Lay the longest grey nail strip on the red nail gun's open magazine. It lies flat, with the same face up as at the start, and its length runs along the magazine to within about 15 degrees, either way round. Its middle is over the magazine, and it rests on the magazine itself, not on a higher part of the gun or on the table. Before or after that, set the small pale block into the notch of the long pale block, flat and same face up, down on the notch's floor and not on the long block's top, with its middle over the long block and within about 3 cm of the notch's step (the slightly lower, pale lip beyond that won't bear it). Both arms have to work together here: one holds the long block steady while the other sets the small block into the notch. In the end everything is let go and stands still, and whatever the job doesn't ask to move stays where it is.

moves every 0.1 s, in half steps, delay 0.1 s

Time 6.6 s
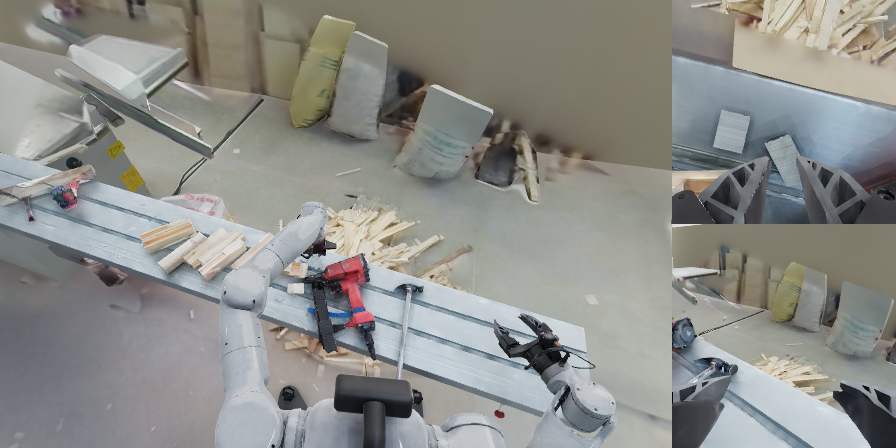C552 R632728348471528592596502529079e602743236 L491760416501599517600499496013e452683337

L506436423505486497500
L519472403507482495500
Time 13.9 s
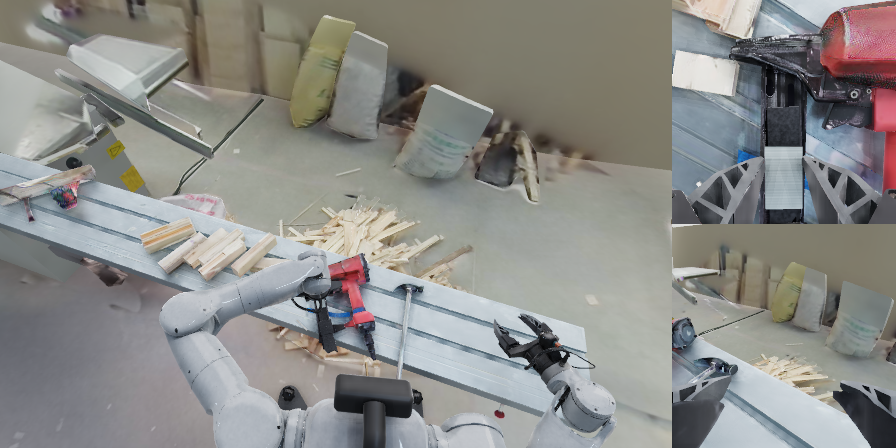C552 R632728348471528592596502529079e602743236 L498760372504598520598492521026e427689323

L503514493
L503504497
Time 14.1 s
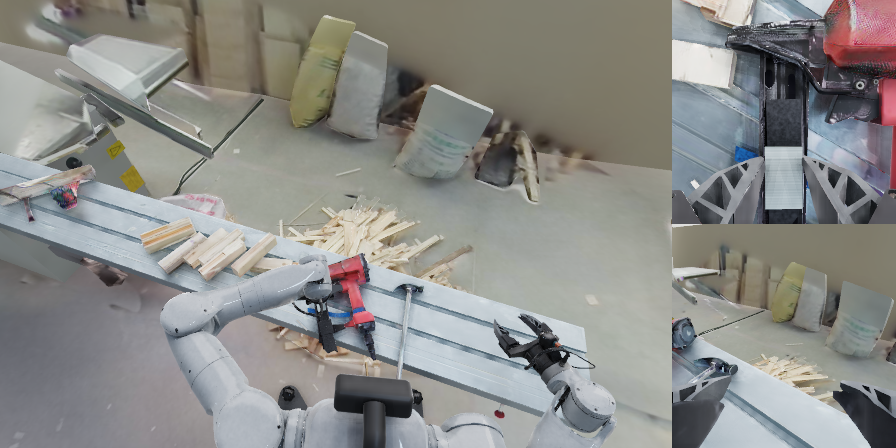C552 R632728348471528592596502529079e602743236 L499763371503598520598492521026e427690323

hold
hold
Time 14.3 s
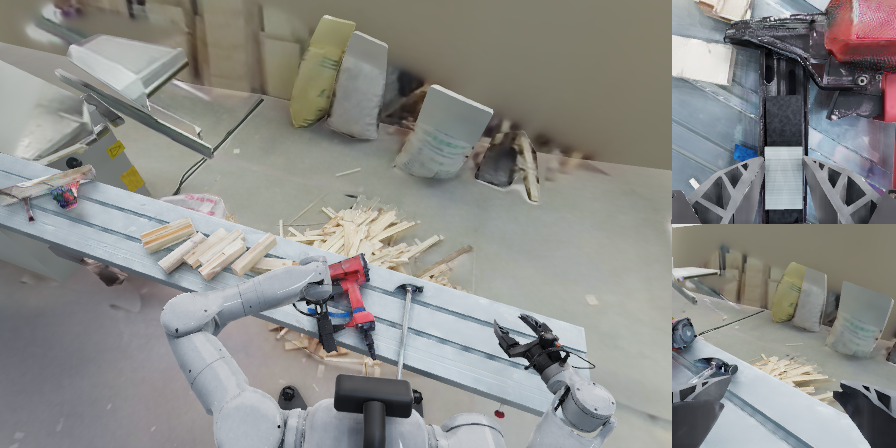C552 R632728348471528592596502529079e602743236 L499763371503598520598492521026e427690323

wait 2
L504508501
L504520501
L503524497
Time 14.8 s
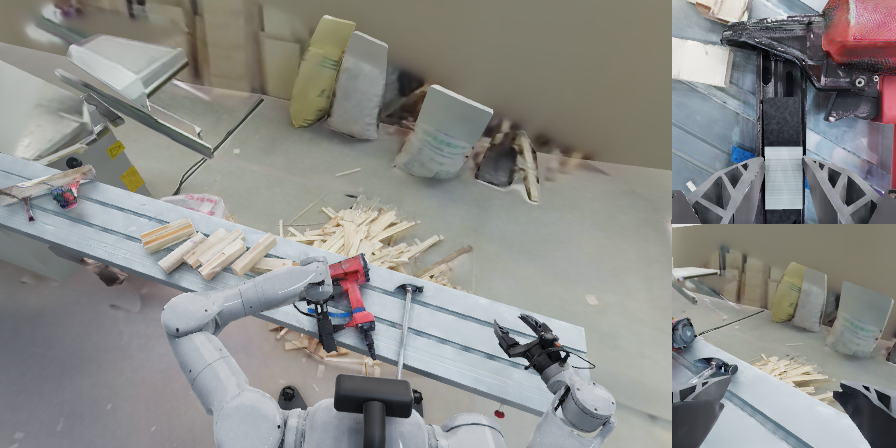C552 R632728348471528592596502529079e602743236 L499764372504598521598492520026e427691323

L500520497
L500510500500498500514
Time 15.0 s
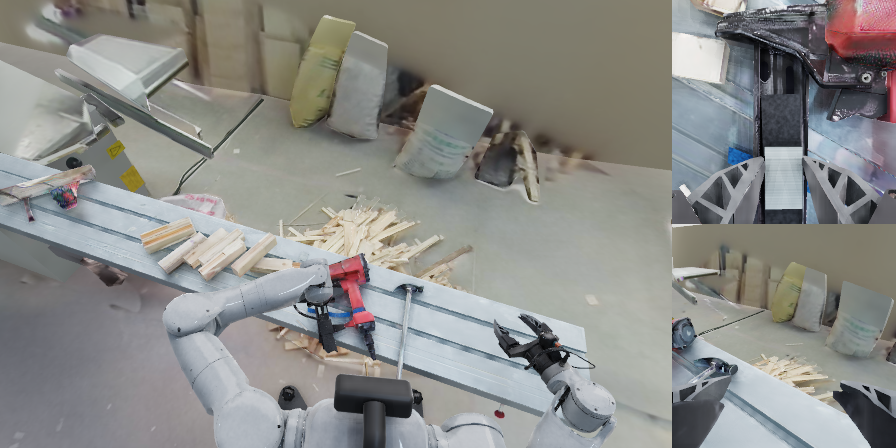C552 R632728348471528592596502529079e602743236 L499766371504598521598492520026e427691323

L500504500500498500513e500488503
L500500500502500501509e500488503
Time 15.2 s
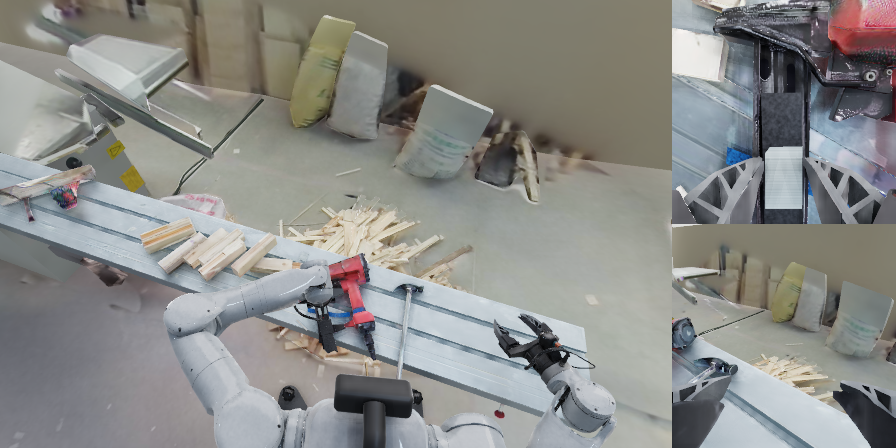C552 R632728348471528592596502529079e602743236 L500767371504598521597492521037e427691324

hold
hold
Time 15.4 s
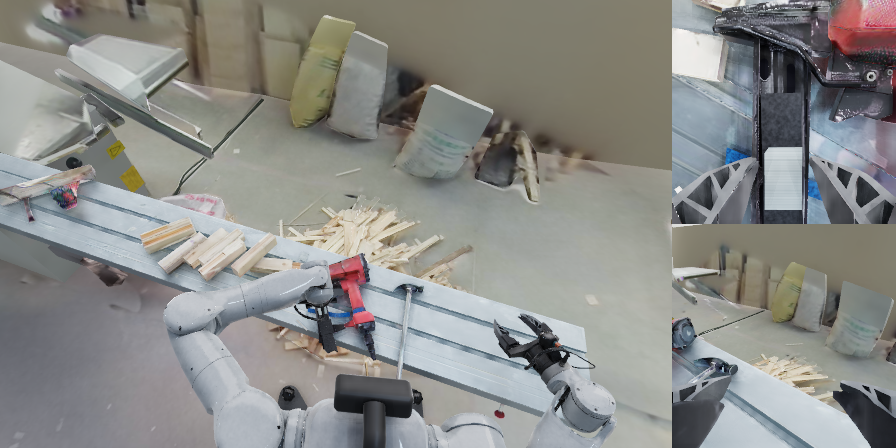C552 R632728348471528592596502529079e602743236 L499767371503598521597492521037e427690324

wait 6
R488500506497502503500 L500486500
R476500514495502503500 L500474500
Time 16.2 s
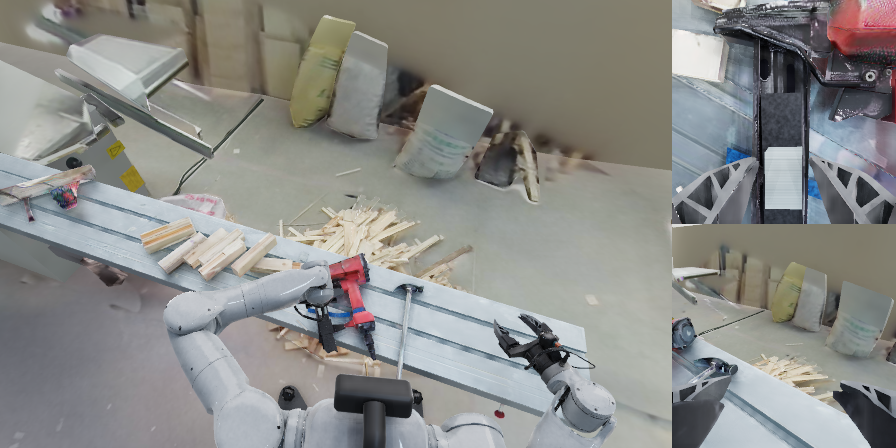C552 R631728348472528592596503528079e602743237 L499766371503598521598493521038e427690324

R461498520493502505500 L494458508500494497500
R456498523491502508500 L485450516498486496500
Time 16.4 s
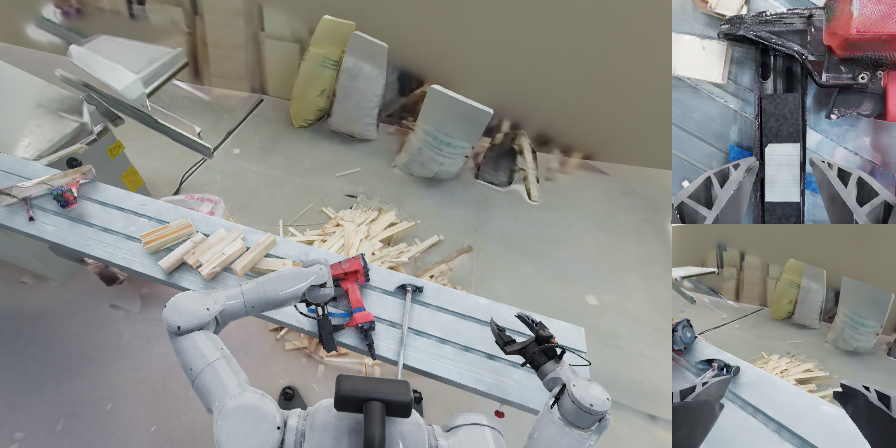C552 R628729350473530591596506527079e602744237 L499762371503598520597492522038e427688324

R454498522494502508500 L469464532497470495506
R457496522495502506500 L459482541493458492506
